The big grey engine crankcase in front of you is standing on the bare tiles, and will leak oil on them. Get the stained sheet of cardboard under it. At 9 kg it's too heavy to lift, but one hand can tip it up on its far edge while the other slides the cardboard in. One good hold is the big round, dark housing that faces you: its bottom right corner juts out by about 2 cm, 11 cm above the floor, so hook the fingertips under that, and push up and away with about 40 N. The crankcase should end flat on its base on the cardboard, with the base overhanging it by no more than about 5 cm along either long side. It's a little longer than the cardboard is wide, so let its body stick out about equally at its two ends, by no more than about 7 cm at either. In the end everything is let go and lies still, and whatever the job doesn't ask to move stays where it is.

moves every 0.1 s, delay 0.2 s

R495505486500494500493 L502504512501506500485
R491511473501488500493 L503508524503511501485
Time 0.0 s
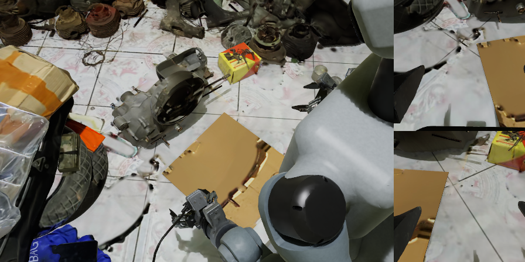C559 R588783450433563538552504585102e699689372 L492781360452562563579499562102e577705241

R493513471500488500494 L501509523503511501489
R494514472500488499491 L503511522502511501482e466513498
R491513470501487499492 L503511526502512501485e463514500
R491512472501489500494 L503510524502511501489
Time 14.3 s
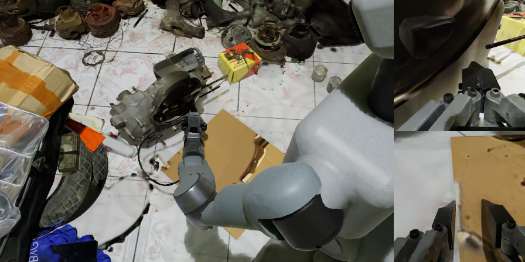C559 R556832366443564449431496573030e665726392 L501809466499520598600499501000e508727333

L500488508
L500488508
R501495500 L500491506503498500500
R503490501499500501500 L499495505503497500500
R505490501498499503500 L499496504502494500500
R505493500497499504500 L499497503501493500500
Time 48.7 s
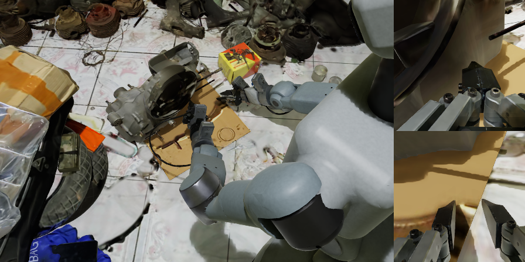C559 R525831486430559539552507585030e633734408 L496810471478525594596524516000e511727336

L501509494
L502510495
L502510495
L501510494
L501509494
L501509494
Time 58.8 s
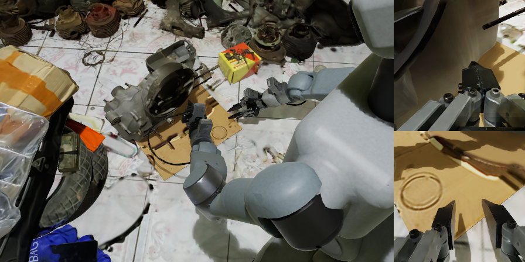C559 R535827459422562498497498600030e650724420 L495813473478529593596524515000e513727339

R507498485501493500500 L502510494
R505500489501496501500 L502510494
R504500490 L502510494
R504500492501498501500 L502508495
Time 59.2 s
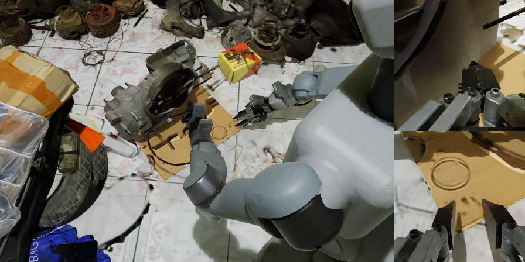C559 R541828451423563489483496599030e653721421 L495813473478529593596524515000e513727339

R503499494 L501505497
R501497496 L500503498
R501498496500499501500 L500502499
R501498495 L500502499
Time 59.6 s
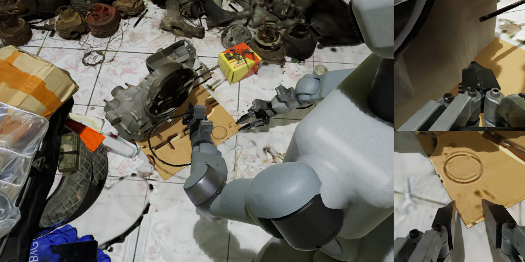C559 R543829448423563488481496598030e655721420 L495815472478531593596524515000e513727338

R501498496501498501500 L501502499
R500498498
R497496501
R497496502
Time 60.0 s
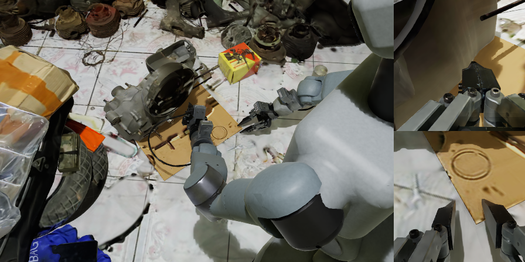C559 R545830446424563487479496598030e656721420 L495815472478531593596524515000e513727338

R497497502
R497497502
R497496502
R497496503
R497496503
R497496503
R497496502
R497496502
R497497502
R497497502
R497497502
R497497502
R497497502
R497497502
R498498502
R498498502
hold
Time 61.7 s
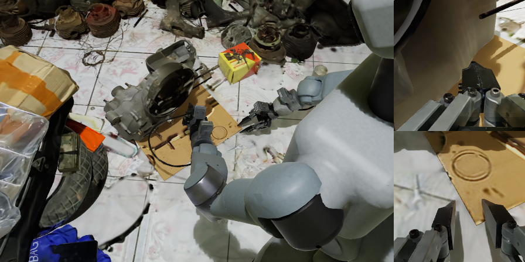C559 R544829446423563486479495598030e656721420 L495815472478531593596524515000e514728338

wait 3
R499503499499501499500 L497495504
R496507498 L495491510501501500500
R495510497 L494486513
R498511498 L493486510502500500500
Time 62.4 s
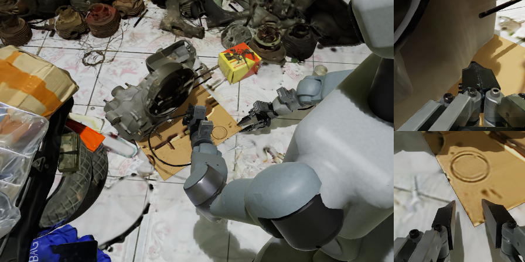C559 R543829446423563487479495598030e655721420 L495815472479531593596524514000e513727338

R499510499 L496487507502499500500
R498509499 L497486507503499500500
R497508498 L496483510504500500500
R498508498 L494481511504499500500
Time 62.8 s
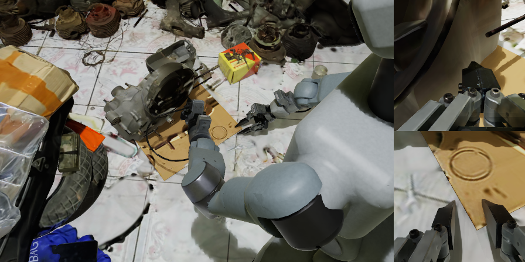C559 R542832446423563487480496598030e652723419 L494811476479530593596523514000e512726340

R500507498 L492475514506499501500
R503507498 L492469516508499501500
R505506498 L491464517509499500500
R506505499 L490459519510498500500
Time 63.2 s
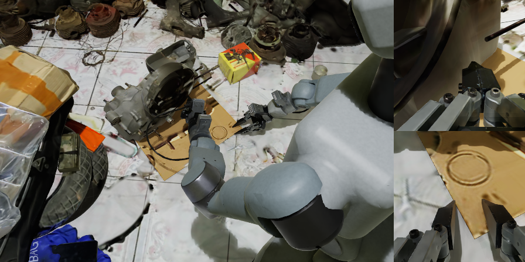C559 R540833446423562487480495598030e650724419 L494810476479529593596524514000e512726340

R506504499 L489456521511498501500
R506504500 L488453523511498501500
R506504500 L485443527513498501500e491493506
R505504501 L486447525512498501500
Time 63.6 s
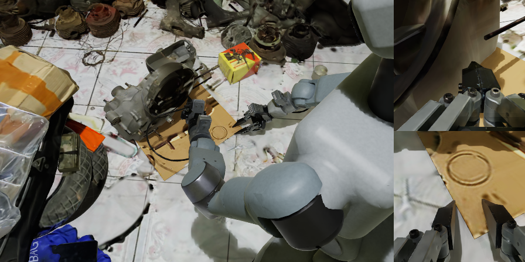C559 R540833446423562487480495598030e650724419 L495810476479529593596523514000e512726339

R505504501 L481432534515498501500e488491507
R504505501 L485445529512499501500
R504504501 L480429537516498501500e488490510
R504504501 L482442529512499501500
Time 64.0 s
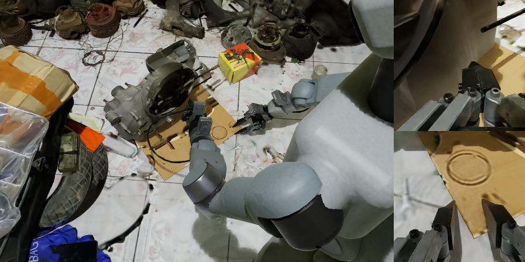C559 R540833446423562487479495598030e650724420 L495811475479529593596523514000e513727339

R504504501 L477427539516498501500e487489510
R504504502 L480440531512498501500
R504504502 L474422542516497501500e486488511
R500500500500500500500 L500500500500500500500
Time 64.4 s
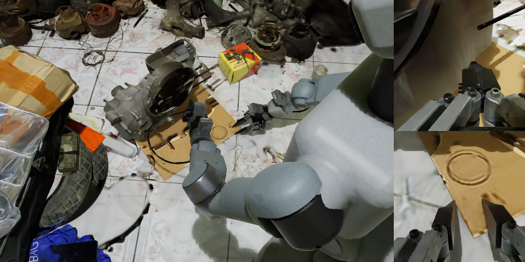C559 R540833446423562486479496598030e649724420 L496811475480529594596523514000e513727339

L500500500500500500500
hold
L505513492
L499502498
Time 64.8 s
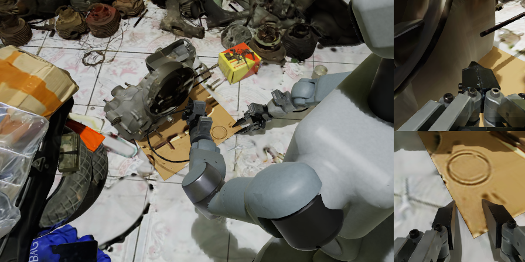C559 R540833446423562486479496598030e649724420 L496813474480530593596523513000e512727339

L498499500
L498499501
R502499500 L495496503
R503498499 L492493505501498500500
R503497499 L491491506
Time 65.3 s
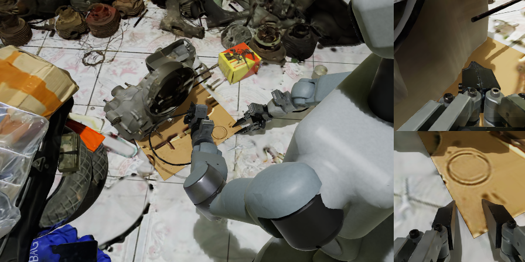C559 R540833446423562486479496598030e650724420 L497815473481531593596523512000e513727339

R501498498 L495494504
R500498498 L496494504501499501500
R501498499 L495493504
R501498499 L495492505502499500500
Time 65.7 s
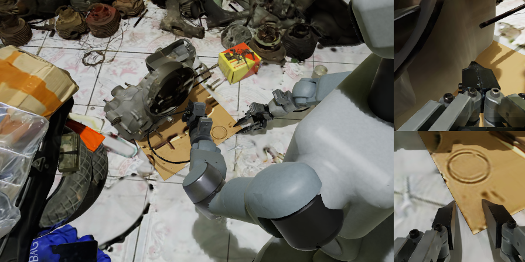C559 R541832446423563487479495598030e651723420 L495813474479530593596524514000e513727339

R501498499 L494492505
R500499498 L495495503
R500499498 L496497502
L497498501
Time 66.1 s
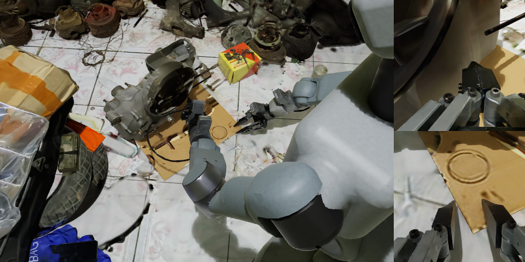C559 R541832446423563487479495598030e651723420 L494811476478529593596523515000e513726340

L498498501
L498498501
L498498501
L498498501
L498498501
L498498501
L498498500
L499499500
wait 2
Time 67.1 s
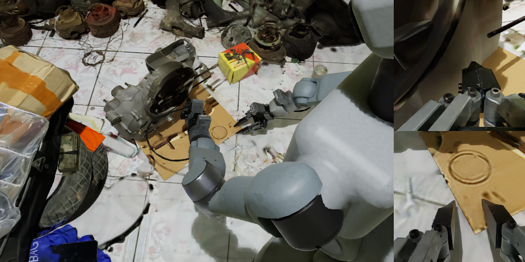C559 R541832446423562486479496598030e651723420 L494811476478529593596523515000e512726340

hold
R500502500 L499495500501498501500
R499504499 L498491501
R497506499 L497486505502498500500
R495506498 L495480511504499500500
R496505499 L493475517506499501500
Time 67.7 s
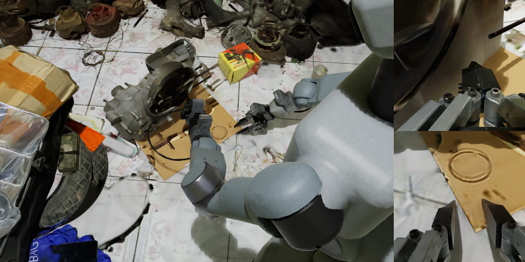C559 R541832446423562487480496598030e651723420 L493810475476529593596524517000e512726339

R500504499 L491468519508499501500
R502504499 L490463519509499501500
R502504499 L489458519510498501500
R502503500 L488455521510498501500
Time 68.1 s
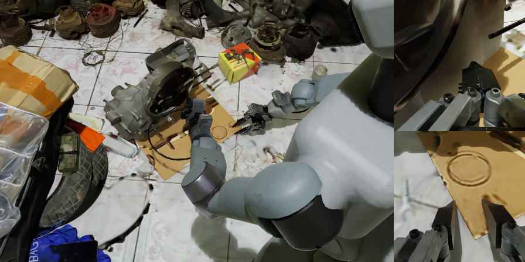C559 R539833446422562487480495598030e649724419 L493810476476529593595524517000e512726339

R502503501 L487453523510498501500
R502503505500498499500 L483441527511498501500e484491503
R501503509500496499500 L485445526510499501500
R501503515500495499500 L485448527510498501500
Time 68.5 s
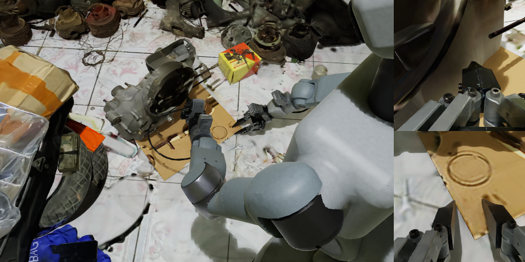C559 R539833446422562486479496598030e649724420 L493809475476529593595524517000e511726339

R502503521501494499500 L486452525509498501500
R502503522501495499500 L487453525509498500500
R502503524501496499500 L487450527510499500500
R502502522501497499500 L487450527510499501500
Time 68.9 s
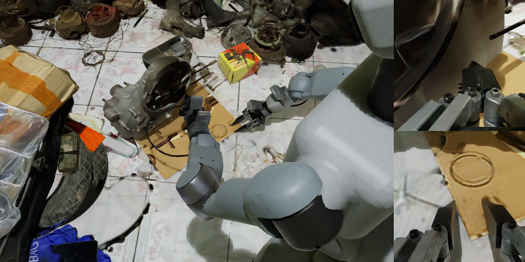C559 R539833449424561478469496595031e643724424 L492807476476529592595524518000e509725338

R501502515501497499500 L488451527510499501500
R501502509 L490452527510499501500
R501502508 L490453527510499501500
R502501507 L490453527511499501500
